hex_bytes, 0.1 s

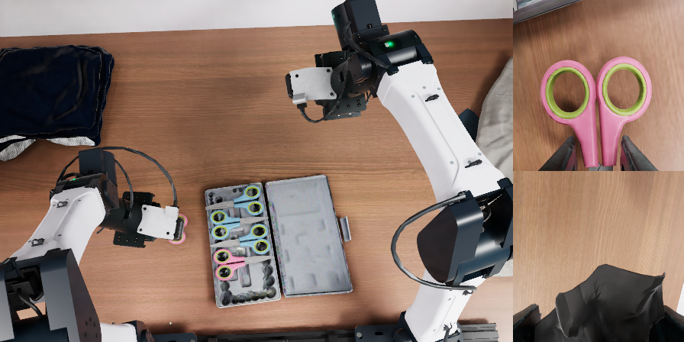R 125 690 419, -22 92 33, -15 -37 92, 68. L -202 851 204, 37 93 5, -12 10 -99, 27. Camera 896, 0 93 36, 100 0 0

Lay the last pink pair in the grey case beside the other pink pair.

800800800800800800B238FE85D7DA7F181A7C9FFF
